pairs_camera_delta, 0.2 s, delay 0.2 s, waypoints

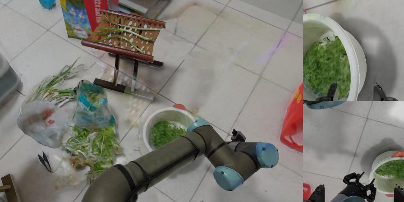R 175 286 655, 18 3 98, -94 -29 18, 87. L 210 199 1021, -42 13 90, 67 72 21, 49. Camera 1139, 0 -49 -87

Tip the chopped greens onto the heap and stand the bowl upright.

R: grip=+1 | L: position x=-27 y=+10 z=+57 rotation rx=-0.1 ry=+0.1 rz=+0.1 grip=-1
